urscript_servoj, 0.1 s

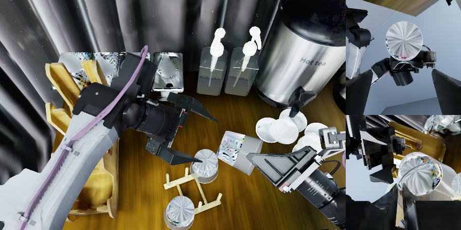R joints -2 33 24 15 -40 65, 241 -151 296, 79 61 8, 35 -35 -87, 6. L joints -29 105 108 -65 46 -88, 286 -49 305, -6 -78 -62, 76 -44 48, 87. Camera 50 36 812, 51 -5 -86, -9 -100 0
servoj([-0.0425, 0.5787, 0.4236, 0.2608, -0.6971, 1.1277]) # right
rq_move(237) # right
servoj([-0.5014, 1.8344, 1.8825, -1.1394, 0.7952, -1.5382]) # left
rq_move(0) # left

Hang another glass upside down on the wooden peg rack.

servoj([-0.0419, 0.5730, 0.4246, 0.2540, -0.6956, 1.1271]) # right
rq_move(255) # right
servoj([-0.5445, 1.8474, 1.8340, -1.0356, 0.7708, -1.5935]) # left
